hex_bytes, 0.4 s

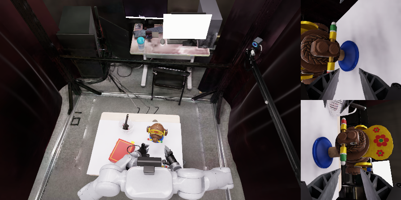R 109 1341 405, -36 19 91, 8 -97 24, 32. L -32 1372 421, 49 62 61, -11 74 -66, 32. Camera 1518, -1 84 54, 100 1 0

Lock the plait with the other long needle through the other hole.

7968567347F87E17FE96B84187F7F673481279A97E
